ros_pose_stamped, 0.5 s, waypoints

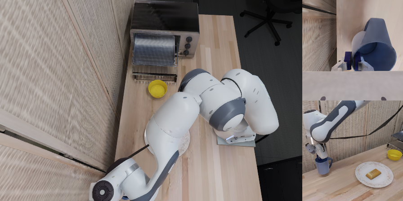R 561 360 121, 1 -2 -100, -100 -8 -1, 4. Camera 408 351 1084, 3 -42 -91, -100 -6 0
pose: {position: {x: 0.5607, y: 0.3603, z: 0.1205}, orientation: {x: 0.736, y: -0.677, z: 0.010, w: 0.004}}
gripper: {position: 0.0039}

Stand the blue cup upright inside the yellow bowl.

pose: {position: {x: 0.5139, y: 0.1552, z: 0.1475}, orientation: {x: 0.740, y: -0.672, z: 0.000, w: -0.003}}
gripper: {position: 0.0000}
